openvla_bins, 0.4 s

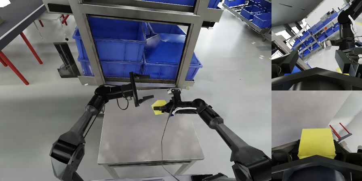R 135 96 740, -64 11 76, -77 -3 -64, 57. L 62 -18 633, 98 -17 8, 18 98 -6, 84. Camera 814, -3 -67 -74

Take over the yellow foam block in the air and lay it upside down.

122 133 169 130 165 88 140 128 128 128 128 128 128 255
